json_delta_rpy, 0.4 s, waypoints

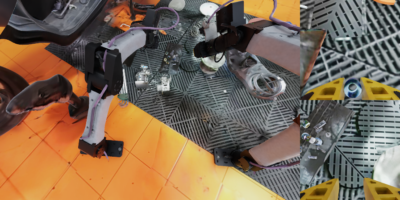R 484 -138 127, 52 19 -83, 35 -94 1, 28. L 601 116 53, 63 -3 -78, -12 -99 -6, 17. Camera 75 68 565, 30 5 -95, 7 -100 -3

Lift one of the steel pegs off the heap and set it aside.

{"right": {"position": {"x": 7.0, "y": 63.0, "z": -13.4}, "rotation": {"roll": 2.1, "pitch": -4.3, "yaw": 7.4}, "grip": 0.30}, "left": {"position": {"x": 25.8, "y": 59.8, "z": 35.6}, "rotation": {"roll": -3.3, "pitch": -3.5, "yaw": -1.2}, "grip": 0.00}}
